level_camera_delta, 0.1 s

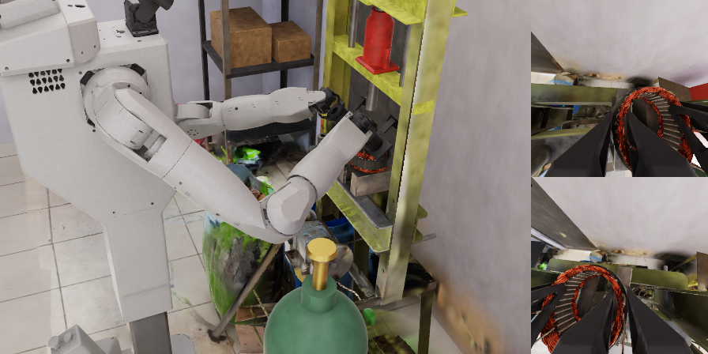R 374 1034 1634, 52 74 42, 50 14 -86, 19. L 325 1036 1731, 70 71 6, 33 -24 -91, 21. Base. Camera 2160, 0 56 83, 100 0 0

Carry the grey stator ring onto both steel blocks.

R501499501501500500481 L501499502500499500479 B500500500
